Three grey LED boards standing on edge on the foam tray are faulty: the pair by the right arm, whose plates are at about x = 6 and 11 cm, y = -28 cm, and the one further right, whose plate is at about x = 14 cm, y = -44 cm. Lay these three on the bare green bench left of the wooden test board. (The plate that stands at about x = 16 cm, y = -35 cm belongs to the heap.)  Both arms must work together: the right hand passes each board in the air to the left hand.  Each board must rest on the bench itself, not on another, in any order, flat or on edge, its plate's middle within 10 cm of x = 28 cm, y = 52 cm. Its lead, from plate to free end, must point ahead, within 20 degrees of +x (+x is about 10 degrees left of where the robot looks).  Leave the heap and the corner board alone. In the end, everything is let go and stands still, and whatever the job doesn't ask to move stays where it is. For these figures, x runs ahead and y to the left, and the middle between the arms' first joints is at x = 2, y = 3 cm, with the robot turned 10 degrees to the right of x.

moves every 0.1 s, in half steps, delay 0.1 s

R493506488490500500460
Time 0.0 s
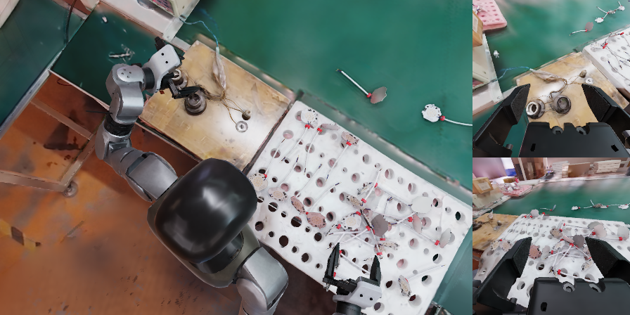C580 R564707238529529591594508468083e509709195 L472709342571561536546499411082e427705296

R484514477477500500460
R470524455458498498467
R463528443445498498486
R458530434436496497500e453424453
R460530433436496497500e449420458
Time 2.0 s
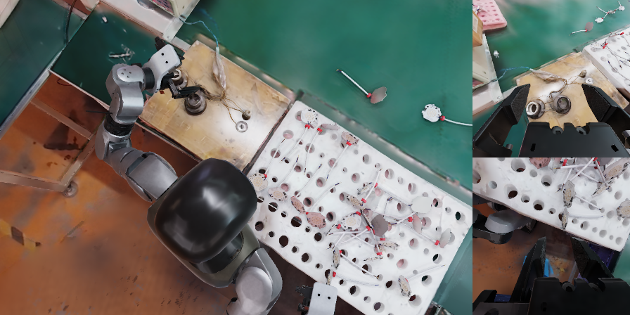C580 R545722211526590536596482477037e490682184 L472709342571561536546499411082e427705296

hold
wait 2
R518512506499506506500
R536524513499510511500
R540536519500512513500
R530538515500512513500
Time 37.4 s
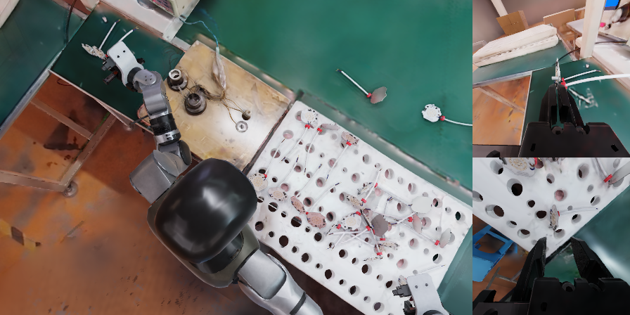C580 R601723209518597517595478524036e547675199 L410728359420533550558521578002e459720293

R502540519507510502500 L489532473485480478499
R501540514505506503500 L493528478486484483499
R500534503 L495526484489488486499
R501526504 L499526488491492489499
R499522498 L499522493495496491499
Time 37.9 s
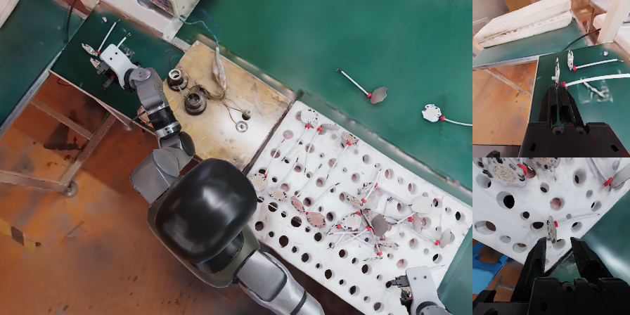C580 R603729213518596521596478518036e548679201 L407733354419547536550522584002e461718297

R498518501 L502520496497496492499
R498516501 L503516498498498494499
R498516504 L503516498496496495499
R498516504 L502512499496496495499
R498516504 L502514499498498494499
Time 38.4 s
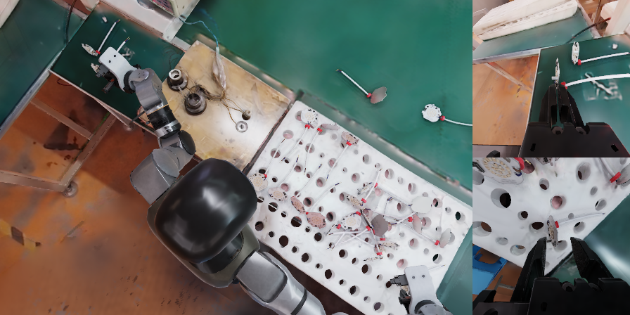C580 R603732213518596520596478517036e549681202 L407737353420551532548522585002e462718298

R497512502 L503508500
R497508502 L506506501
R497506502 L505504503
R498506501 L505504503
R497506502 L505502503
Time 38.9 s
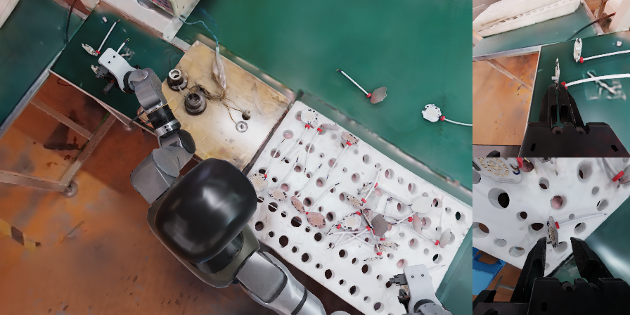C580 R603733213518596520596478517036e549682202 L406738352420552531547522585002e462717298

R498504501 L505502503
L505502503
L504502502
L504502502
L504502502
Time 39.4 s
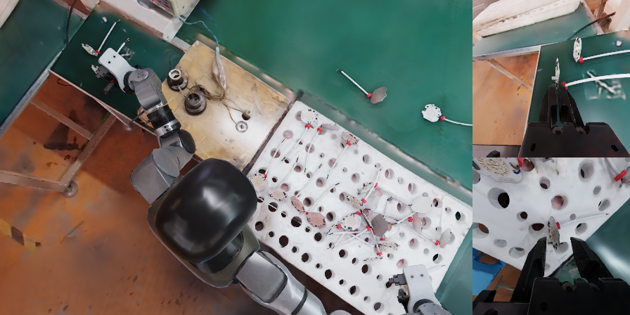C580 R603734213517596521596479517036e549682202 L407738352421553531548522585002e462717298

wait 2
L500504500
L500510500
L500512500
L497514500
L496514498
L496514498
L498514497
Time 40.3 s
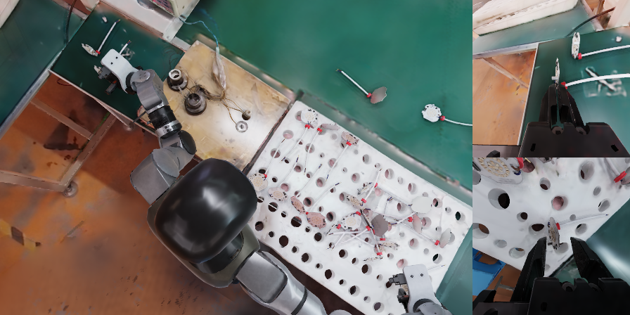C580 R603734213517596521596479518036e549682203 L407741353421553531548521585002e462718298

L496516498
L495514497
L495516497
L500500500
L500500500500500500499
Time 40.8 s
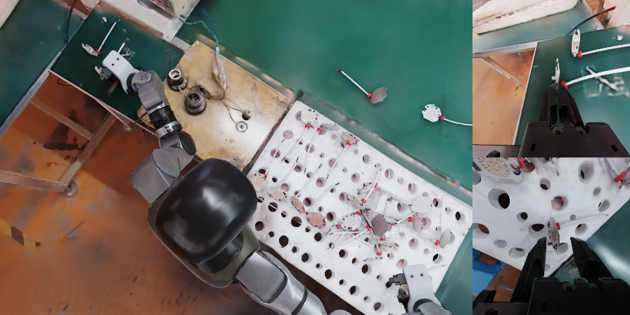C580 R603734213517596521596479518036e549682203 L407742353421552532548520585002e462718297

hold
hold
hold
R500500500500500500465 L499502498500500500525
R500500500500500500465 L498502497500500500525
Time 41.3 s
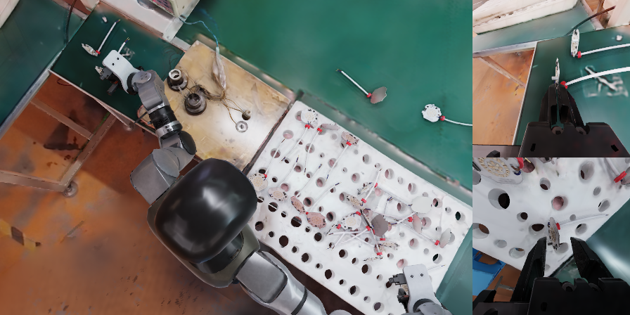C580 R603734213517596521596479518029e549682203 L407742354421552532548520585005e462718297

R500500500500500500478 L499500498500500500517
hold
hold
hold
hold
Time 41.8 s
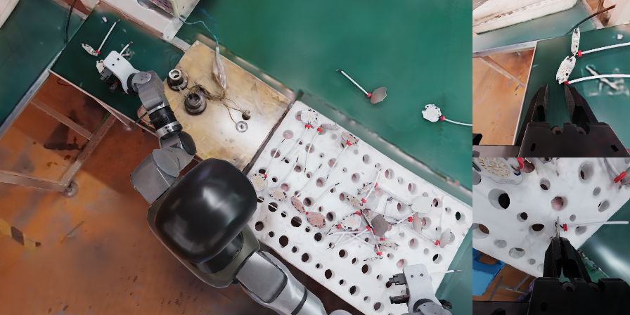C580 R603734213517596521596479518002e549681202 L407742353421552532548521585025e462718297

R498472504504502492500 L511488494
R497444510510502484499 L523476490
R499398528523502471499 L536454494503506508500
R511360555535500460499 L542436498507510515500
R517386558530498466499 L531428511511518524500
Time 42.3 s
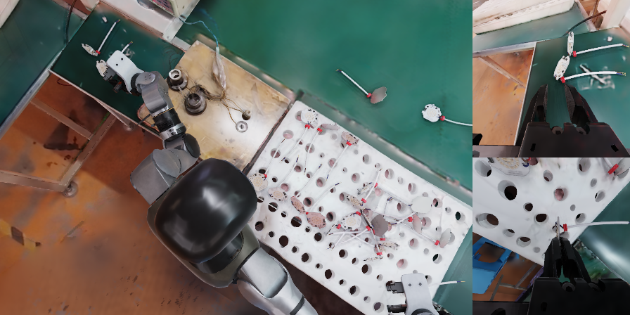C580 R600727209524595520595473514002e544676195 L412738353422551535550519584025e464718295

R525420554526496475499 L520428520517522528500
R515464526513498487499 L509452518512516521500
R506486508506500495499 L512460521512518519500
R502492503 L507462522512516519500
R503496500 L506460521513518520500
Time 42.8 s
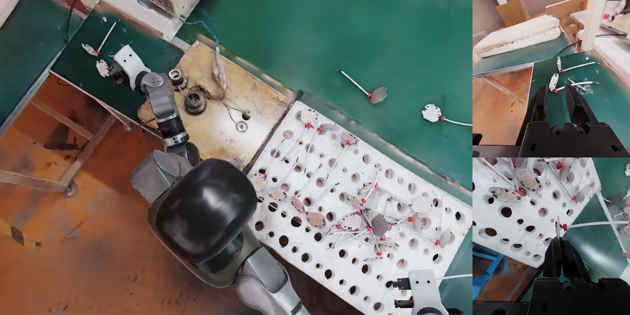C580 R602715216535589530591460512002e541671192 L415727356421536549558520579025e464720292

R501496502 L505472516510510515500
L504474512508508514500
L501476512507508512500
L500478510506508511500
L499478508506506511500
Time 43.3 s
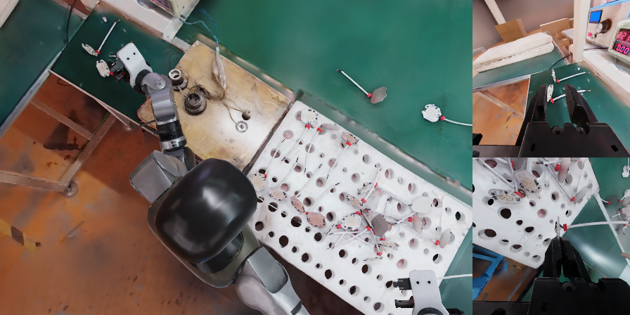C580 R602714216536588531590459512002e541671192 L417722359423525558563521575025e462721289

L499482506505506509500
L499484506505504509500
L499482506505504509500
L499482506505504509500
L497490502502504506500
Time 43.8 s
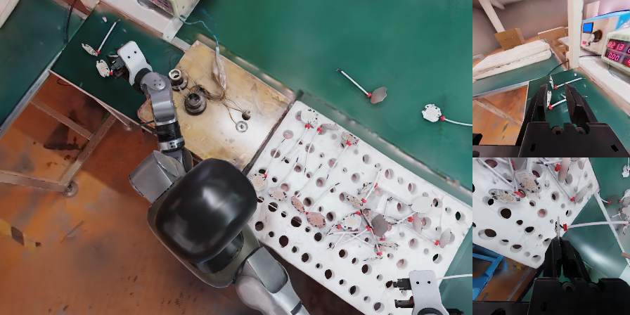C580 R602715216536588531590459512002e540671192 L417719361424519563565521573025e460721289

L496492501
L494494499
L496496498
L496496498
L496496498
L496498498
L496498498
